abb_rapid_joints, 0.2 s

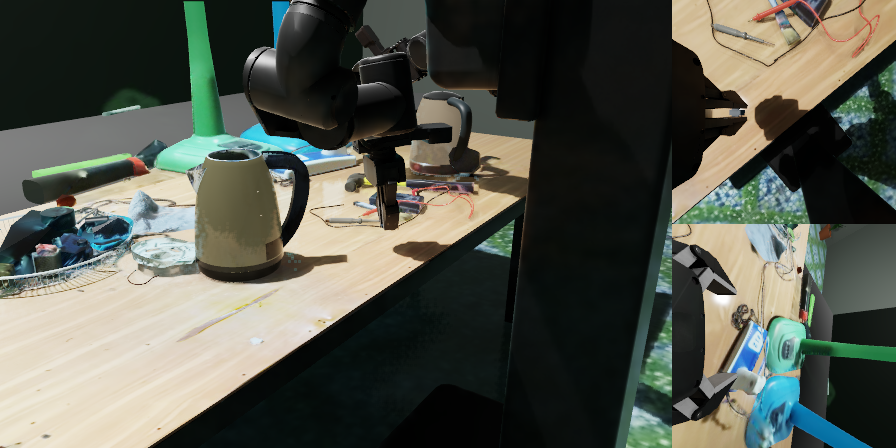R joints 8 -8 -16 -115 8 45 36, 469 -329 195, 81 20 -56, 25 -97 1, 107. L joints -11 33 -84 -119 -68 43 -80, 113 23 62, -8 -8 -99, -77 64 1, 13. Camera -443 951 436, 55 -76 -33, -81 -59 0
T_ROB_R: MoveAbsJ [7.6,-8.4,-16.4,-115.1,7.8,44.7,35.6], vmax, fine, tool0;
T_ROB_R: g_MoveTo 106.6;
T_ROB_L: MoveAbsJ [-10.8,33.2,-83.7,-119.1,-68.1,43.0,-80.4], vmax, fine, tool0;
T_ROB_L: g_MoveTo 13.2;

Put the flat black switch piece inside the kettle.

T_ROB_L: MoveAbsJ [-14.0,40.8,-79.0,-131.1,-63.1,41.6,-85.5], vmax, fine, tool0;
T_ROB_L: g_MoveTo 0.0;
